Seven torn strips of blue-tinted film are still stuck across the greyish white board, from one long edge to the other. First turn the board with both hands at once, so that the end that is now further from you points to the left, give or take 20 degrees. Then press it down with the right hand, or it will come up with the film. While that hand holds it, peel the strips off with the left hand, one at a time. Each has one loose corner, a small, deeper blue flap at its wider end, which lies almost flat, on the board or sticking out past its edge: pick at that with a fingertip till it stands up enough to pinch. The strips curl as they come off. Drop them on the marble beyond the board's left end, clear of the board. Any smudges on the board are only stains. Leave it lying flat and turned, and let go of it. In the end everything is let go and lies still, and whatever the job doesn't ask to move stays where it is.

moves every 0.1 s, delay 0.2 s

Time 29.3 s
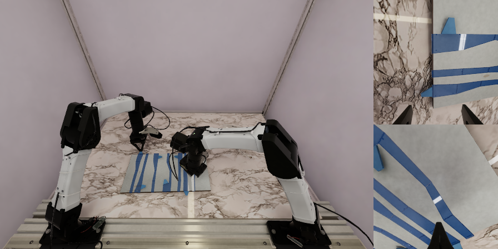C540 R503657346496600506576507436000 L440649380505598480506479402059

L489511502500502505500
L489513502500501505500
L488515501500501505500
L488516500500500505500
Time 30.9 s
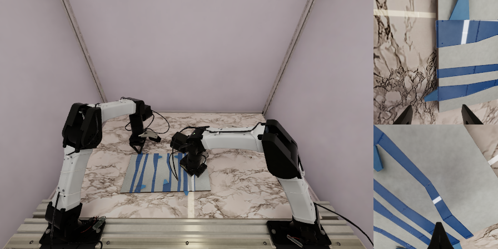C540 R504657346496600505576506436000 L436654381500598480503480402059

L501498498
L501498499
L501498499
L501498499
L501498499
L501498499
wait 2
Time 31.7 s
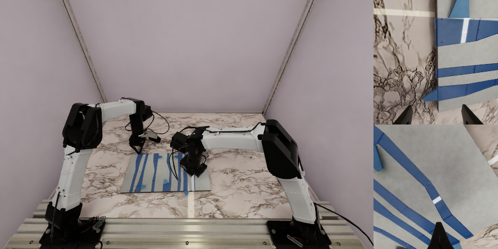C540 R504657346496600505576506436000 L436655381499598479503479402059

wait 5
R500504499 L501501501
R500507499 L501503500
R499511499 L501505500
R497512500 L501506500
R496516501500500501500 L501508500
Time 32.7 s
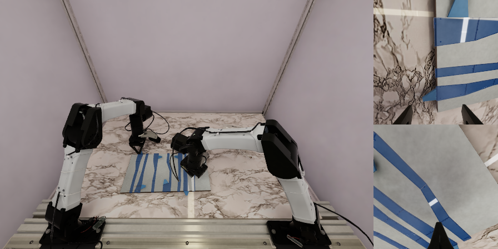C540 R505658345498600505576505435000 L436654380499598479503479402059

R497519500500500500500 L501509500
R499525499499500499500 L501510500
R500531499498500498500 L501511500
R501535498498500497500 L501510500
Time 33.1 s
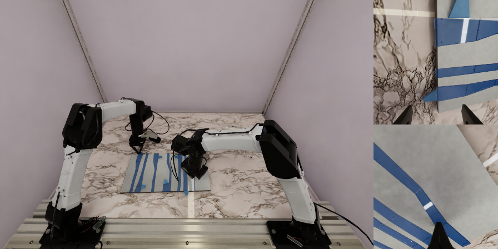C540 R505660345499600504576504435000 L436655381499598479503479402059

R501535498498500497500 L500510499
R502539497497500496500 L500510499
R503542497497500496500 L500510499
R504545497497500495500 L500510499
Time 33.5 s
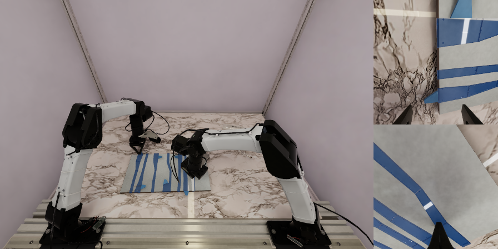C540 R505660345499600504576504435000 L436655381499598480503480402059

R504547496496500495500 L500510499
R505550496496500494500 L500509499
R506553495496500493500 L501507500
R506553495496500493500 L501507499
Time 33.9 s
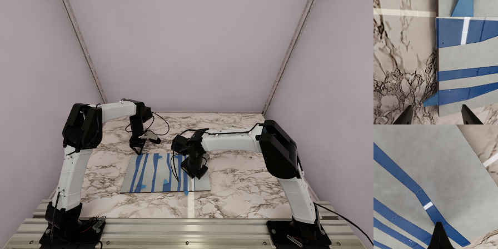C540 R505660345499600504576504435000 L436657381499598480503480402059

R505550496496500494500 L501507499
R505548496496500495500 L500507499
R505548496496500495500 L500506499
R505548496496500495500 L500504499
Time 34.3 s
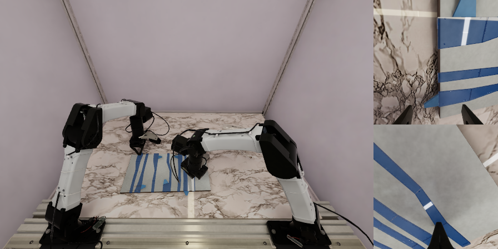C540 R505660345499600504576504435000 L436657381499598480503480402059

R505548496496500495500 L501502499
R505548496496500495500
R505548496496500495500
R505548496496500495500
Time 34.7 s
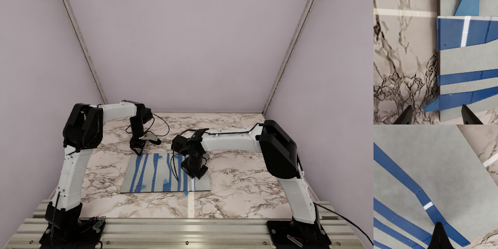C540 R505660345499600504576504435000 L436658380499598480503480402059

R505548496496500495500 L500501500500500500483
R505548496496500495500 L500502500500500500483
R505548496496500495500 L501503500500500500473
R505548496496500495500 L501504500500500500483
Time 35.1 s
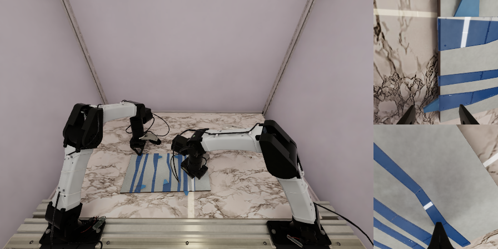C540 R505660345499600504576504435000 L436658380500598480503480402053

R505548496496500495500 L501503500500500500490
R505548496496500495500 L499502498
R505548496496500495500 L499493498
R505548496496500495500 L499485498
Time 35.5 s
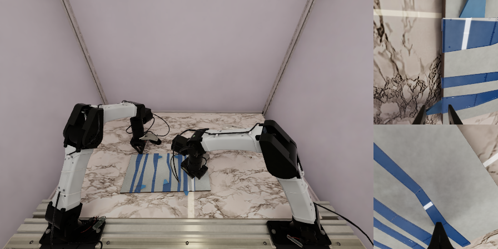C540 R505660345499600504576504435000 L436659381500598480503480402027

R505548496496500495500 L499485498499500500493
R505548496496500495500 L499486498499500500493
R505548496496500495500 L499487497499500500495
R505548496496500495500 L499488496
R505548496496500495500 L499488496
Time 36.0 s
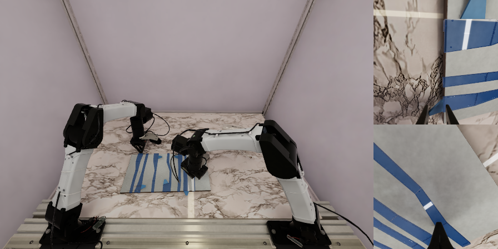C540 R505660345499600504576504435000 L437659382500598481503481402021

R505548496496500495500 L499488496
R505548496496500495500 L499491495499500500495
R505548496496500495500 L499495496499500500495
R505548496496500495500 L499497497
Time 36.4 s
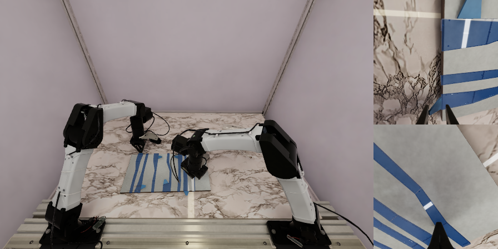C540 R505660345499600504576504435000 L436658381500598480503480402021

R505548496496500495500 L500497499
R505548496496500495500 L501498501
R505548496496500495500 L501498501
R505548496496500495500 L501498502
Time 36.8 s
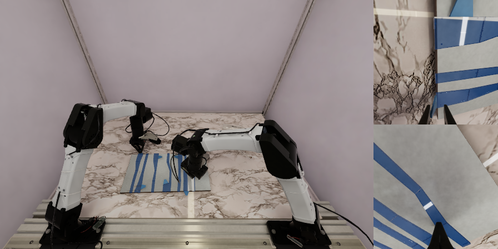C540 R505660345499600504576504435000 L436657380500597478504478403016

R505548496496500495500 L500498503
R505548496496500495500 L500498503
R505548496496500495500 L501498502
R505548496496500495500 L501498502
R505548496496500495500 L501498502
R505548496496500495500 L500498502
R505548496496500495500 L500499502
R505548496496500495500 L500499502
R505548496496500495500
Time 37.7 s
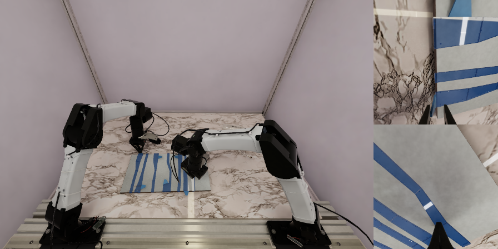C540 R505660345499600504576504435000 L436657380500598478503478402016

R505548496496500495500
R505548496496500495500
R505548496496500495500
R505548496496500495500 L500501500500500500484
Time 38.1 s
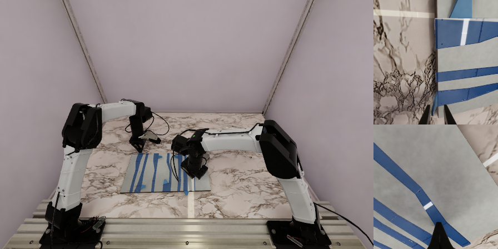C540 R505660345499600504576504435000 L436656380500598479503479402016

R505548496496500495500 L500501500500500500484
R505548496496500495500 L500501500500500500494
R505548496496500495500
R505548496496500495500
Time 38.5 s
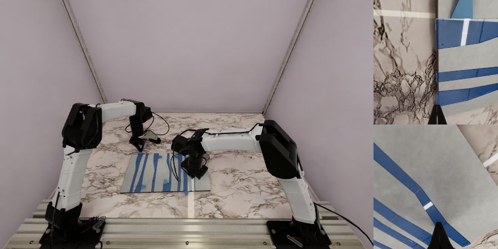C540 R505660345499600504576504435000 L436657380500598480503480402001

R505548496496500495500
R505548496496500495500 L499493500501500500500
R505548496496500495500 L498485501502500500500
R505548496496500495500 L497477502503500499500
R505548496496500495500 L497469502504501499500
R505548496496500495500 L497462503505501498500
R505548496496500494500 L497458505507501498500
R505548496496500495500 L491456507508501497500
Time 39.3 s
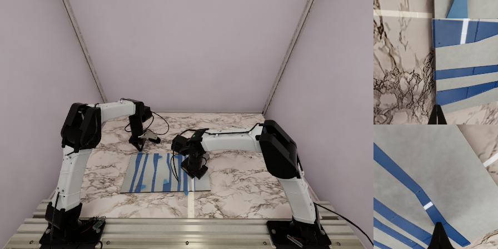C540 R505660345499600504576504435000 L436654380501598480503480402001

R505548496496500495500 L485457506509501497500
R505548496496500495500 L473458505509502502500
R505548496496500495500 L465459505510503507500
R505548496496500495500 L458468503508505516500
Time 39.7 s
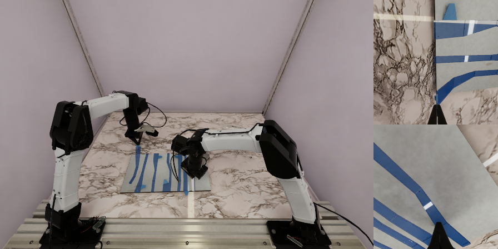C540 R505660345499600504576504435000 L434643381504599489504488401001

R505548496496500495500 L453477502507507523500
R505548496496500495500 L449486502504507528500
R505548496496500495500 L446489503503507531500
R505548496496500495500 L442492502500507532500
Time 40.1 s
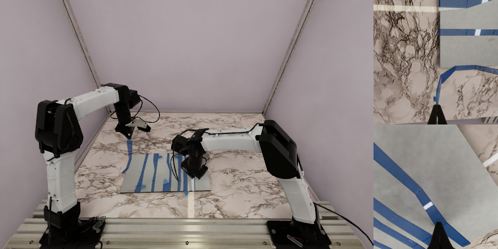C540 R505660345499600504576504435000 L424634382493600497502497400001

R505548496496500495500 L440494501498507533500
R505548496496500495500 L439497499496507533500
R505548496496500495500 L440499498495507534500
R505548496496500495500 L445508498493505530500
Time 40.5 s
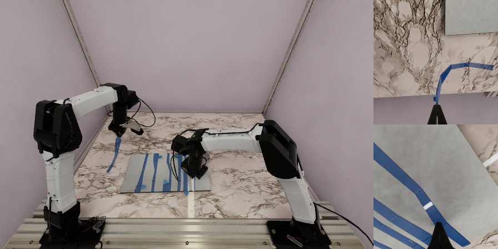C540 R505660345499600504576504435000 L411632383469595500499499400001

R505548496496500495500 L452514499492503525500
R505548496496500495500 L463515502493501519500
R505548496496500495500 L472520504493500513500
R505548496496500495500 L480523504493500509500
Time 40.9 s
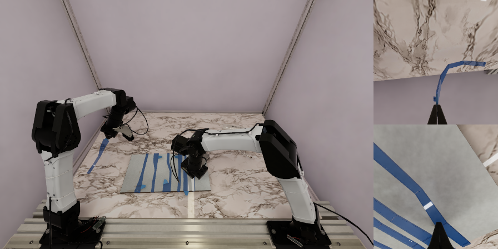C540 R505660345499600504576504435000 L398634381448586496498494400001

R505548496496500495500 L484524503492500507500
R505548496496500495500 L486523502493500506500
R505548496496500495500 L488520502493500506500
R505548496496500495500 L489518502494500506500
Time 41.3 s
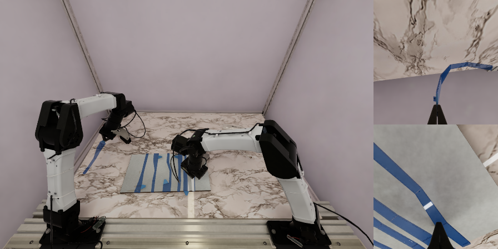C540 R505660345499600504576504435000 L394639381445583492501490400001

R505548496496500495500 L489517502494500506500
R505548496496500495500 L489517502494500505500
R505548496496500495500 L488516501494499505500
R505548496496500495500 L489514501495499505500
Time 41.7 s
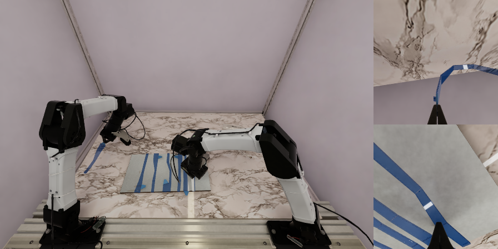C540 R505660345499600504576504435000 L393642381444582488502487401001

R505548496496500495500 L491512501495500505500
R505548496496500495500 L493509501496501504500
R505548496496500495500 L494508501496501504500
R505548496496500495500 L494507501497501504500
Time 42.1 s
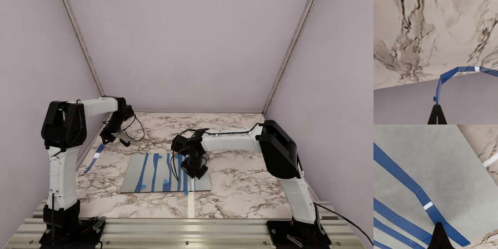C540 R505660345499600504576504435000 L391644381444582486503485401001

R505548496496500495500 L494507501497501504500
R505548496496500495500 L494506501497501504500
R505548496496500495500 L495504501498501503500
R505548496496500495500 L496500502
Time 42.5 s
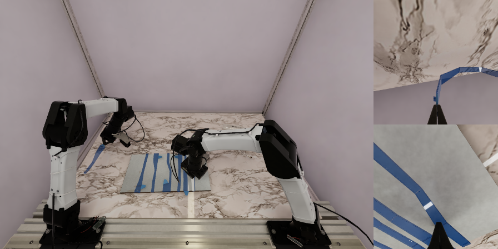C540 R505660345499600504576504435000 L391646381443581485503484401001

R505548496496500495500 L498498502
R505548496496500495500 L499497501
R505548496496500495500 L500498501
R505548496496500495500 L501498501
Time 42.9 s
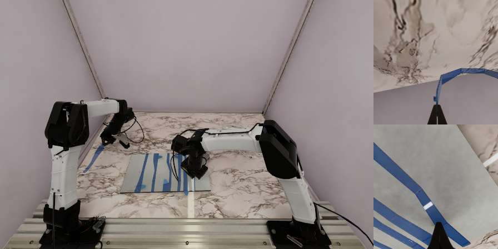C540 R505660345499600504576504435000 L390647381441579484503482402001

R505548496496500495500 L501498501
R505548496496500495500 L501498501
R505548496496500495500 L501498501
R505548496496500495500 L501498501
R505548496496500495500
R505548496496500495500
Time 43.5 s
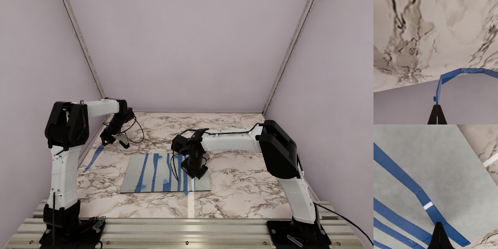C540 R505660345499600504576504435000 L390647381441579484503482402001

R505548496496500495500
R505548496496500495500
R505548496496500495500
R505548496496500495500 L500500499500500500525
R505548496496500495500 L500499499500500500525
R505548496496500495500 L500500499500500500519
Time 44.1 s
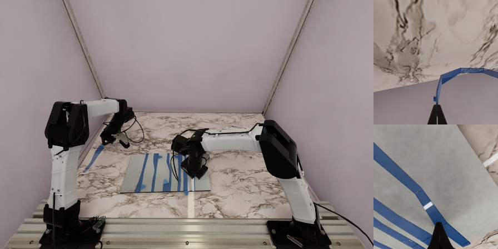C540 R505660345499600504576504435000 L390647382441579484503483402001

R505548496496500495500 L500500499
R505548496496500495500
R505548496496500495500
R503528497498500497500 L508483497503494500516
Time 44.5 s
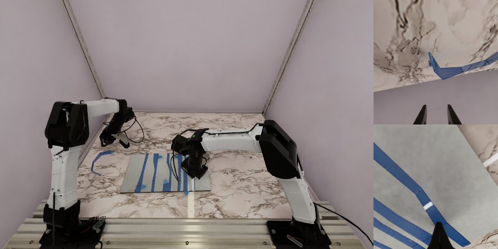C540 R505660345499600504576504435000 L390647382441579484503483402025

R501509498499500498500 L517466495506488499516
R501497499499500499500 L524468488509482498512
R501485499 L529479478510478497500
R499480500 L525494472506480497500
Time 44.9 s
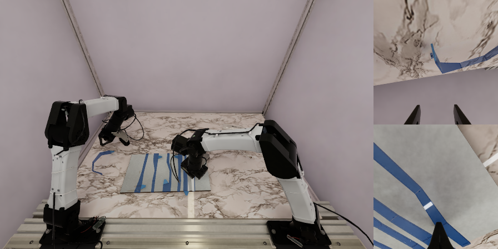C540 R505660345499600504576504435000 L390643382441579484506485401040

R497473510502500504500 L526498468508478496500
R493470520505500509500 L527500466510475495500
R493477530509500513500 L532501463512473495500
R489479537512499517500 L536501464514471495500
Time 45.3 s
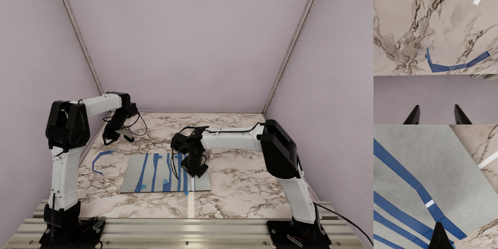C540 R506657345500600503576502435000 L398639378445582482523495403042

R487488530511498516500 L537502465515470495505
R485496521510497513500 L536504466516469494505
R484496513508496510500 L536505468516469494505
R485494508506496508500 L536505469517468494500
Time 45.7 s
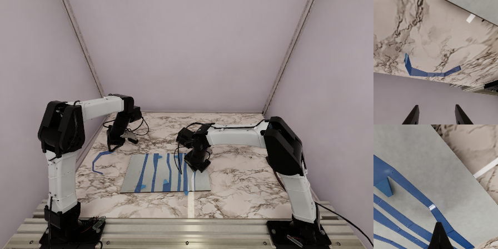C540 R507658353494600507574510433000 L407638368451585481543504410045

R486489508506497507500 L537506471517468494500
R487489507505497506500 L537507470516468493500
R490489505504497505500 L538507470516468493500
R491489504504497505500 L538507471516468493500
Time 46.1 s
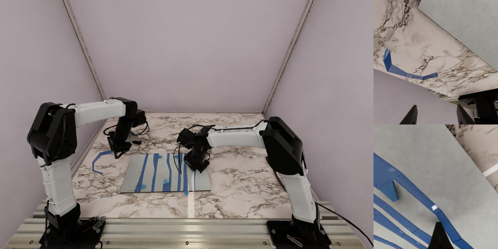C540 R506659354490599510574514434000 L416638359457589482563516424048

R491489504504497505500 L538507471516468493506
R491489504504497504500 L537507471516467493506
R492489503503498504500 L536507471515467493506
R494489502503498503500 L536507471515467493500
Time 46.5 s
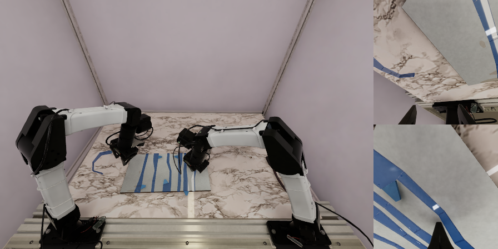C540 R505660354489599511574515435000 L426639350464592487580523444051

R495489502502499503500 L537507471515467493500
R496490502502500502500 L536508471515467493500
R498494502 L534510474514468493500
R499498501 L532513476512469493500
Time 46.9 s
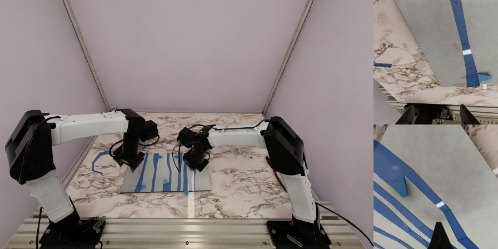C540 R504658355486598512575518436000 L436640342470595493591527468055

L527520483509475494500
L522524488507480495500
L516524493504485496500
L513524496502489496500
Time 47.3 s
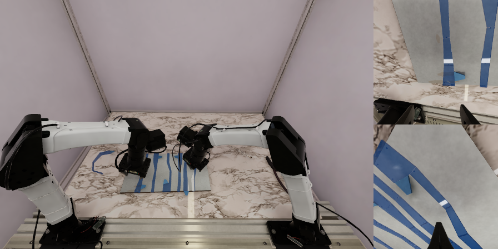C540 R504657355486598513575519436000 L444642335474597498596525491055

L511524497501492497500
L509524496500494498500
L508523496499496499500
L507521496499497499500
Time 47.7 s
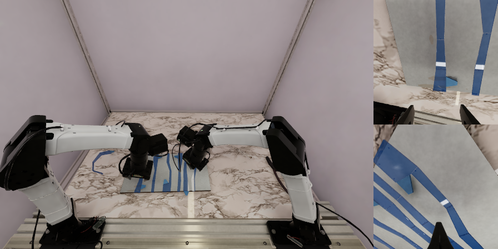C540 R504657355485598513575519436000 L447646334477597500597523500055

L506520496498497499500
L505520495498497499500
L505518495498497499500
L504516495498497499500
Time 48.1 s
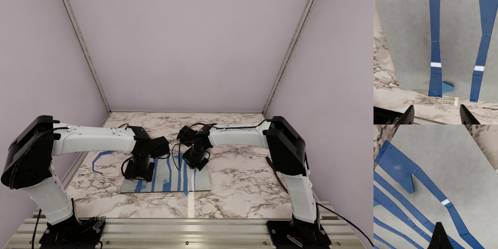C540 R504657356485598513575520436000 L448650335477597500597523501055

L504513495498497499500
L503512495498497499500
L502511494498498500500
L502511494498498500500
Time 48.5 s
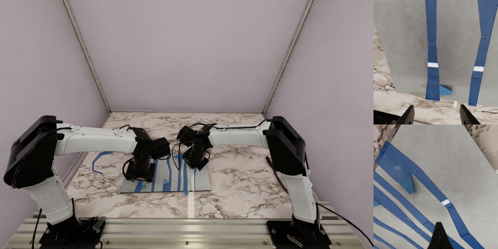C540 R504656356485598513575520436000 L448651335478597501597522502055

L501510494498498500500
L501506497
L501502499
hold
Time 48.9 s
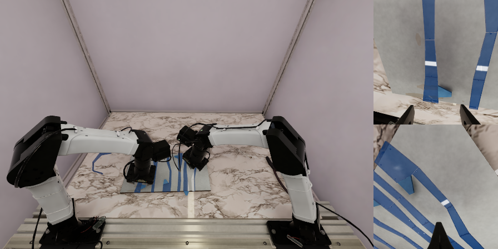C540 R504657356486598513574520436000 L449654333477597499597523503055

hold
hold
hold
R499505501 L499501501
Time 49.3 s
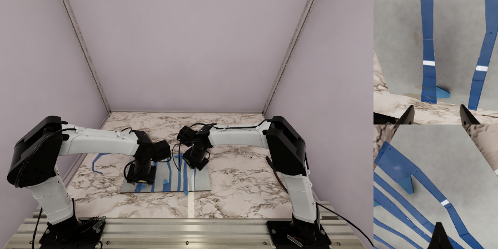C540 R504657356486598513574519436000 L449654333478598499598522504055

R499509502 L498503503
R499512502 L498505504
R499516502 L498506504
R501522500499499499500 L498507503
R505527497498499497500 L498507503
R509532494496499495500 L498506503
R513534491495499493500 L499506503
